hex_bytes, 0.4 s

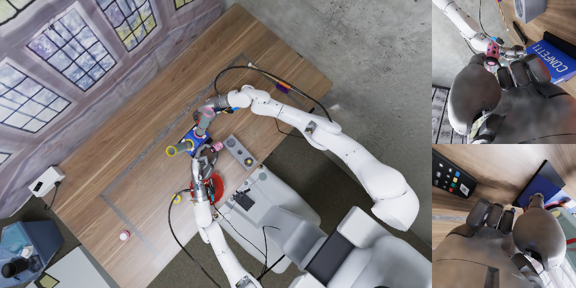R -64 1082 290, -16 81 -57, 67 -33 -66, 47, tips -53 -132 237, -49 -191 237, -17 -140 135, 2 -140 134, 18 -144 125. L -7 940 140, 71 5 70, -68 31 67, 29, tips -60 146 228, -59 185 228, -28 144 137, -6 147 132, 11 152 128. Camera 1123, 0 98 17, 100 0 0

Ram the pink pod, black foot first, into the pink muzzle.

8C07F87827FE80080076F8008008008008008008008008008008008008008008007667FE6FF77A50367FFFF800800800800800800800800800800800800800800800
